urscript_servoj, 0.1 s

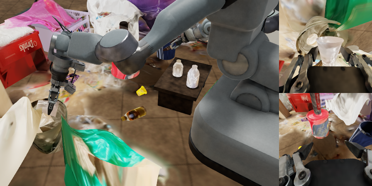R joints -92 67 23 115 21 -27 8, 415 -220 212, 80 10 -60, 13 -99 1, 101. L joints 17 -40 27 -65 59 -27 71, 539 537 200, 13 41 -90, -72 67 20, 65. Camera -255 994 928, 46 -65 -61, -81 -58 0
servoj([-1.5989, 1.1733, 0.4019, 2.0029, 0.3677, -0.4723, 0.1422]) # right
rq_move(0) # right
servoj([0.2958, -0.6904, 0.4727, -1.1307, 1.0255, -0.4684, 1.2407]) # left
rq_move(90) # left

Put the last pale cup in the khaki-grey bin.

servoj([0.3025, -0.7618, 0.5086, -0.9670, 1.0942, -0.4732, 1.1303]) # left
rq_move(97) # left
